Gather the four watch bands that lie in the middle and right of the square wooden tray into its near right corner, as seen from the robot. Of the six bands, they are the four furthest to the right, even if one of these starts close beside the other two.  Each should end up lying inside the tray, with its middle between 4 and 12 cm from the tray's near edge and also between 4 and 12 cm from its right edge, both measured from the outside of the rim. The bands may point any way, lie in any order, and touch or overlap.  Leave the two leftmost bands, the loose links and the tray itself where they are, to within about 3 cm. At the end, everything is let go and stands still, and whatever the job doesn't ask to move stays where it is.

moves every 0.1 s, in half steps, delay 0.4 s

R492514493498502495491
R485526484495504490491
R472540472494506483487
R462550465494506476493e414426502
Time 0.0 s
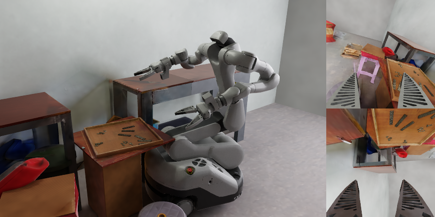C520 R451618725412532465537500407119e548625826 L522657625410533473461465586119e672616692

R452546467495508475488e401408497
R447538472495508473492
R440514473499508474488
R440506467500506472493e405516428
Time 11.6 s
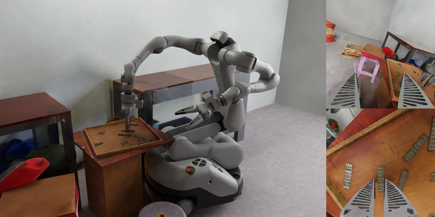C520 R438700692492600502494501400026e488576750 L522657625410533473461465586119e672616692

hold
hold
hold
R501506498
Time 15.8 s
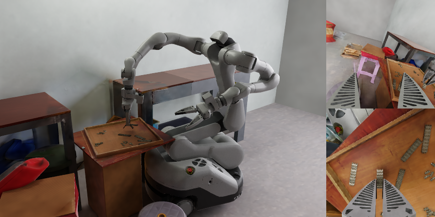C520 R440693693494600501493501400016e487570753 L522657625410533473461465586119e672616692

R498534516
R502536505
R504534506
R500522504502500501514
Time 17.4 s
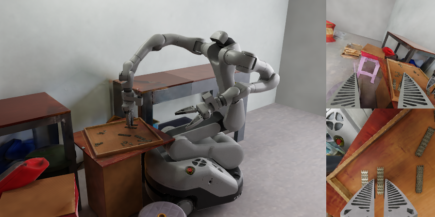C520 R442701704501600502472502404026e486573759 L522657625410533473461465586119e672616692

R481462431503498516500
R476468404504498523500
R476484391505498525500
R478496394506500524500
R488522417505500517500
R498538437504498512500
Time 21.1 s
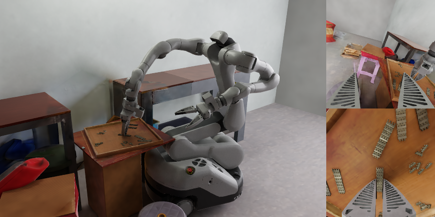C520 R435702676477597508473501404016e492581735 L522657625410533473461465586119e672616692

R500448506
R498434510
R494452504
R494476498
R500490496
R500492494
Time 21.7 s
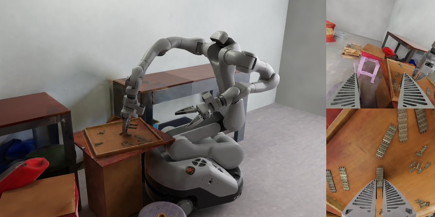C520 R436697677477597508474502403016e492577736 L522657625410533473461465586119e672616692

R498492493
R498492493
R499494497
R499496497
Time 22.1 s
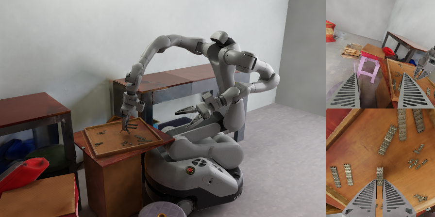C520 R435693678477597508474502404016e491573738 L522657625410533473461465586119e672616692

hold
hold
hold
hold
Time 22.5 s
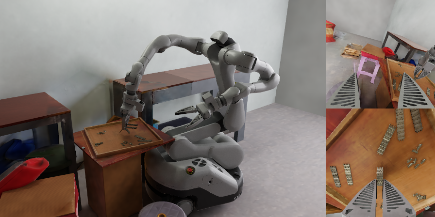C520 R435693678477597508473501404016e491573737 L522657625410533473461465586119e672616692

R508500520500500496500
R513500541499500491500
R517498575495500483500
R521498604493502478500
R523496617494502476500
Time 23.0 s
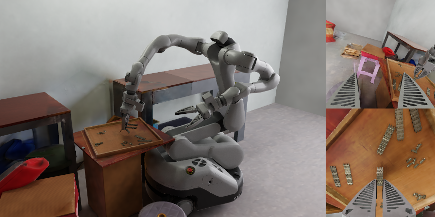C520 R436693679478597508473502404016e491571740 L522657625410533473461465586119e672616692

R526496614494502476500
R518504590494502483500
R512512566494502487500
R508524535498500493500
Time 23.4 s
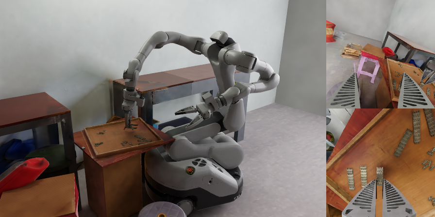C520 R441693696492600504473502404016e488567753 L522657625410533473461465586119e672616692

R503532516
R504536508
R504532508
R504524508501498498514
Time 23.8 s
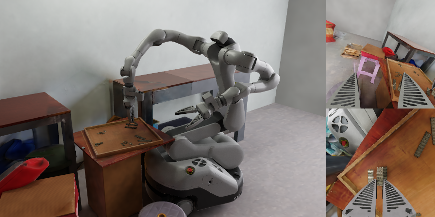C520 R444694708501600501472501404016e487566764 L522657625410533473461465586119e672616692

R503516510501498498510
R504510508502500501506
R504508508
R499506508
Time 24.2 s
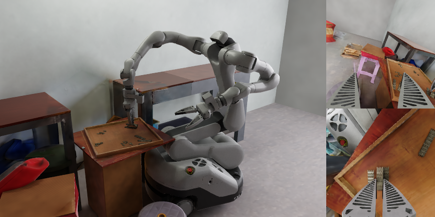C520 R444699708501600501472501404020e487569764 L522657625410533473461465586119e672616692

R495502507
R499502504
R501502503
hold
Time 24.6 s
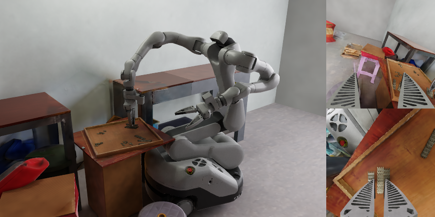C520 R445700709501600501472501404026e487569764 L522657625410533473461465586119e672616692

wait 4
R506486483500504500500
R513472464500510500500
R527470427500520500500
R537476401500528500500
R548488383500532500500
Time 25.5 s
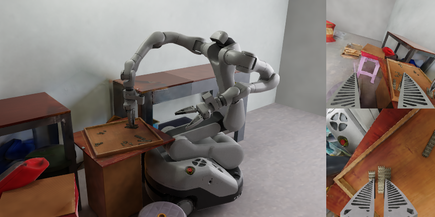C520 R445700709501600502472502404026e487569763 L522657625410533473461465586119e672616692

R552498378502534501500
R553512385503532499500
R553520392503530499500
R543532420501524498500
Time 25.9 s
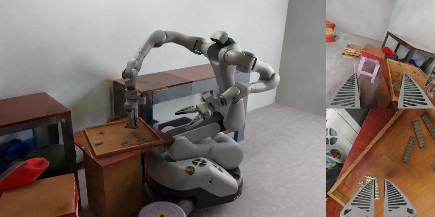C520 R450695694501600501457501410026e488567755 L522657625410533473461465586119e672616692

R534538442501516498500
R521526472501508498500
R518512487
R511504498
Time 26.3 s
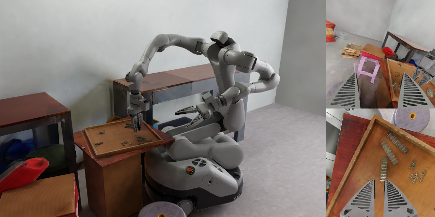C520 R459696672501600502438502422026e491573740 L522657625410533473461465586119e672616692

R510504497
R510502495
R508502495
R505502498
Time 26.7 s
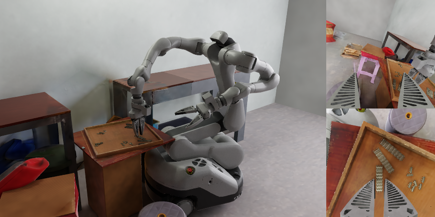C520 R461699668500600502434502425026e493578734 L522657625410533473461465586119e672616692

R504502500
hold
hold
hold
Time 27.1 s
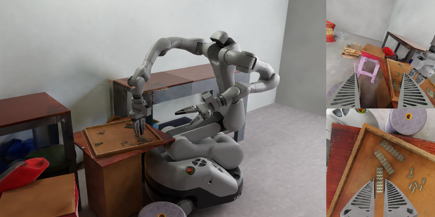C520 R462700667501600502434502425026e493578734 L522657625410533473461465586119e672616692

hold
R500506500
R501512498
R501512498
R498510499
R496508500
R496508500
R497504501
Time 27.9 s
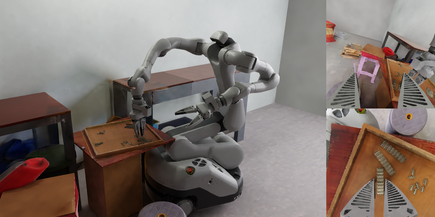C520 R463701667502600502433502425026e493579734 L522657625410533473461465586119e672616692

hold
R496500500
R496500500
R496500500
